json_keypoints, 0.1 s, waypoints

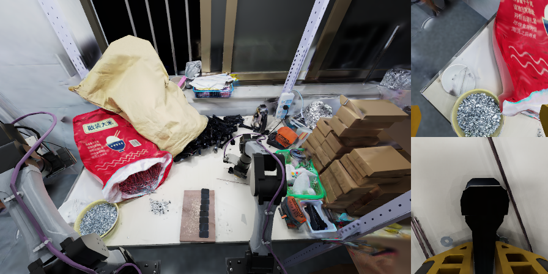R 412 -233 21, 7 13 -99, 87 -49 0, 13. L 236 443 354, 46 41 -79, 67 -74 0, 93. Camera -91 -50 827, 69 -1 -72, -3 -100 -1
{"right": {"points": [404.3, -248.7, 139.7, 398.1, -225.1, 21.0, 426.7, -241.4, 20.9]}, "left": {"points": [180.9, 394.0, 449.3, 273.5, 401.0, 354.6, 197.9, 485.0, 354.3]}}

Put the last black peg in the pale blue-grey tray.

{"right": {"points": [404.4, -258.3, 209.7, 403.5, -238.2, 91.0, 420.7, -248.3, 90.9]}, "left": {"points": [181.3, 393.7, 450.0, 273.9, 400.2, 355.2, 198.9, 484.7, 355.1]}}
